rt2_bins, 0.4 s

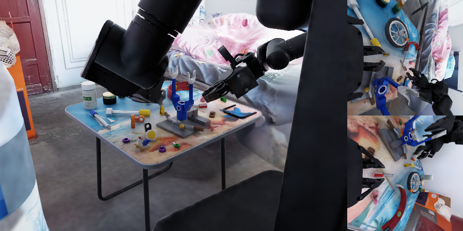R 400 -178 49, 51 64 -58, 78 -62 0, 30. L 440 39 82, 18 -78 -61, -97 -24 2, 26. Camera -349 657 461, 69 -61 -40, -66 -75 0

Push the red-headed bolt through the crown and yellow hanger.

0 126 124 125 131 127 124 181 134 122 127 125 125 120 192
